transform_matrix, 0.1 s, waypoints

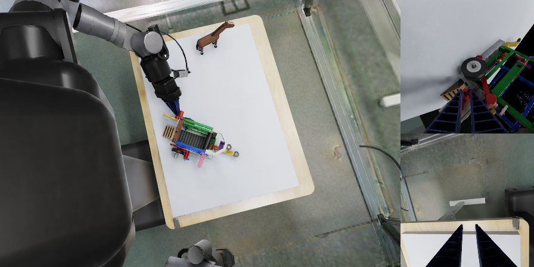R 201 -292 153, 18 -21 -96, -97 12 -21, 23. L 183 202 56, 21 -70 -68, 57 -48 67, 15. Camera 211 -50 995, 4 16 -99, 97 -24 0
right matrix: -0.156 -0.972 0.179 0.201 -0.971 0.117 -0.209 -0.292 0.182 -0.206 -0.962 0.153; gripper: 0.023
left matrix: 0.795 0.570 0.208 0.183 0.526 -0.477 -0.704 0.202 -0.303 0.669 -0.679 0.056; gripper: 0.015

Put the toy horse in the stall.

right matrix: -0.154 -0.972 0.180 0.201 -0.971 0.115 -0.209 -0.292 0.183 -0.207 -0.961 0.153; gripper: 0.022
left matrix: 0.797 0.567 0.209 0.178 0.524 -0.478 -0.705 0.224 -0.300 0.671 -0.678 0.076
